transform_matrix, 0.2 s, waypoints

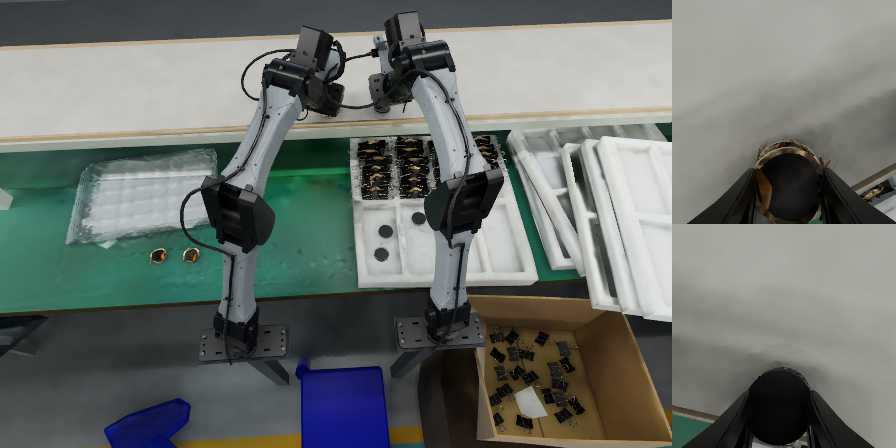R 480 -125 302, 56 13 -82, 22 -97 0, 34. L 480 4 296, 59 -28 -76, -42 -91 0, 40. Camera -190 24 918, 48 -3 -88, -6 -100 0
right matrix: 0.795 0.224 0.563 0.480 0.181 -0.975 0.132 -0.125 0.578 -0.003 -0.816 0.302; gripper: 0.034
left matrix: 0.684 -0.424 0.594 0.480 -0.323 -0.906 -0.275 0.004 0.654 -0.003 -0.756 0.296; gripper: 0.040

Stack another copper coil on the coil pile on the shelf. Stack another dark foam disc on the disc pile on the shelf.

right matrix: 0.786 0.223 0.577 0.482 0.177 -0.975 0.136 -0.124 0.592 -0.005 -0.806 0.303; gripper: 0.048
left matrix: 0.685 -0.424 0.592 0.484 -0.323 -0.906 -0.275 0.002 0.653 -0.003 -0.758 0.289; gripper: 0.053
